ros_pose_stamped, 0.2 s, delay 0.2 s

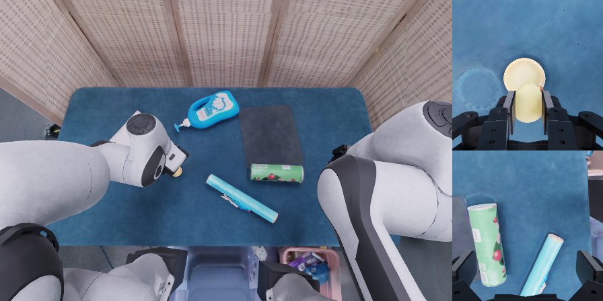R 324 -256 316, -1 1 -100, -100 2 1, 85. L 381 241 82, -1 2 -100, -89 46 2, 21. Camera 161 -2 875, 36 5 -93, 13 -99 0
right_pose: {position: {x: 0.3240, y: -0.2556, z: 0.3156}, orientation: {x: 0.700, y: -0.714, z: -0.007, w: 0.001}}
right_gripper: {position: 0.0849}
left_pose: {position: {x: 0.3814, y: 0.2407, z: 0.0820}, orientation: {x: 0.521, y: -0.853, z: -0.013, w: 0.000}}
left_gripper: {position: 0.0211}

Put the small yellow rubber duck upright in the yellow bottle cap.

left_pose: {position: {x: 0.3840, y: 0.2386, z: 0.0780}, orientation: {x: 0.523, y: -0.852, z: -0.014, w: 0.008}}
left_gripper: {position: 0.0004}
